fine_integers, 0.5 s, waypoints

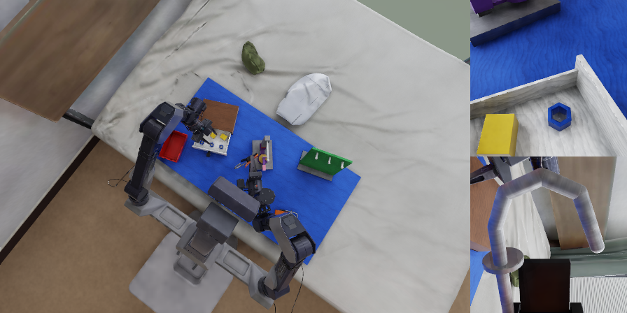R 351 10 266, 76 62 -19, 18 8 98, 37. L 360 237 85, 2 -62 -79, -100 -1 -1, 51. Camera 208 -14 1204, 13 9 -99, 55 -83 -1
35121,1046,26611,9465,18655,15744,3675,35979,23705,8497,18503,-18382,6508,5127

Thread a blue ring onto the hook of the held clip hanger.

38824,5551,30195,2469,17815,13205,0,35686,23598,8407,18345,-18373,6425,5186
